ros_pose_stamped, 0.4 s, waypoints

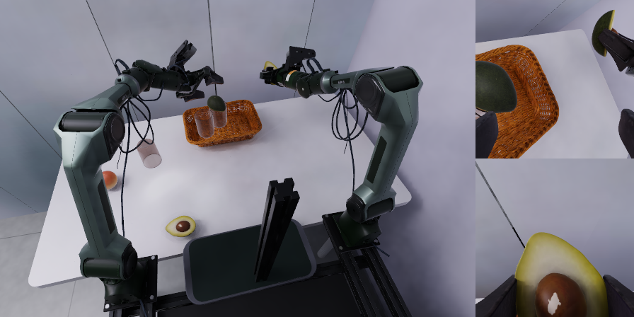R 539 -223 223, 90 17 -39, 8 -97 -25, 62. L 477 13 244, 31 -80 -51, -39 -60 70, 99. Camera -202 70 727, 60 -13 -79, -22 -98 0
right_pose: {position: {x: 0.5385, y: -0.2233, z: 0.2226}, orientation: {x: -0.834, y: 0.033, z: -0.537, w: 0.126}}
right_gripper: {position: 0.0623}
left_pose: {position: {x: 0.4774, y: 0.0135, z: 0.2445}, orientation: {x: 0.863, y: -0.107, z: 0.231, w: 0.437}}
left_gripper: {position: 0.0988}

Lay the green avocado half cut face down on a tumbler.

right_pose: {position: {x: 0.4799, y: -0.1394, z: 0.2919}, orientation: {x: -0.741, y: 0.067, z: -0.558, w: 0.367}}
right_gripper: {position: 0.0560}
left_pose: {position: {x: 0.4426, y: 0.0054, z: 0.2960}, orientation: {x: 0.820, y: 0.135, z: 0.067, w: 0.553}}
left_gripper: {position: 0.0998}
